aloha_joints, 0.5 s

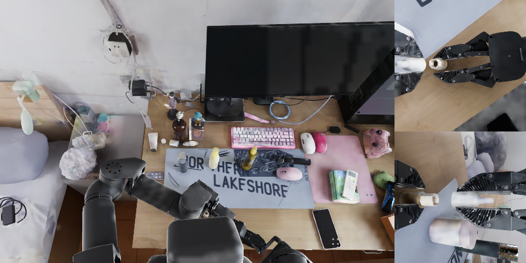R joints 23 -38 32 -96 -10 -23 21, 258 -36 20, 46 84 -27, 88 -48 1, 24. L joints -77 16 -107 -129 -6 78 -68, 267 -19 98, 0 0 -100, -80 60 0, 23. Camera 38 7 1233, 46 0 -89, 1 -100 0
[-1.341, 0.285, -1.875, -2.249, -0.109, 1.364, -1.187, 0.21, 0.396, -0.658, 0.556, -1.671, -0.167, -0.402, 0.362, 0.23]

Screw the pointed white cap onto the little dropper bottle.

[-1.305, 0.233, -1.890, -2.212, -0.119, 1.387, -1.165, 0.09, 0.393, -0.654, 0.558, -1.663, -0.165, -0.410, 0.362, 0.16]
